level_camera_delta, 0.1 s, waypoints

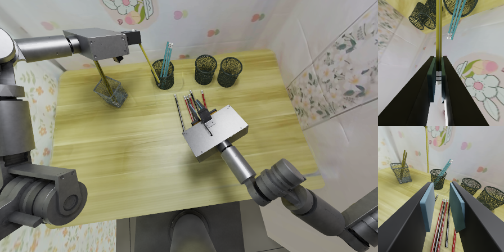R 35 463 206, -44 33 84, 85 -15 50, 19. L -140 373 377, 69 42 59, -72 41 55, 6. Camera 640, 3 95 30, 100 -3 0

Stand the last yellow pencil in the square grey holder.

R501500499499500500501 L482492504507494507494
